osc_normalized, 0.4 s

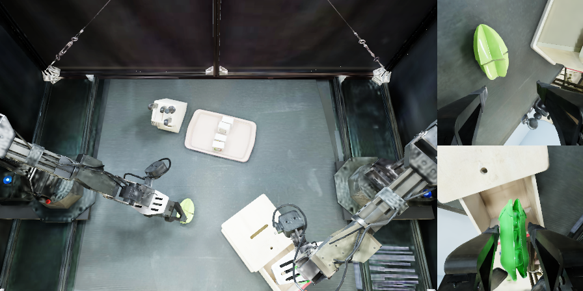R -227 -199 154, 3 0 -100, 36 -93 2, 32. L -95 114 73, -16 -65 -74, -24 -70 67, 60. Camera -255 1 1016, 37 -1 -93, 0 -100 1

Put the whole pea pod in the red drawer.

[0.019, 0.019, -0.281, -0.009, -0.003, -0.007, 1.00, 0.000, 0.000, 0.000, 0.000, 0.000, 0.000, -1.00]
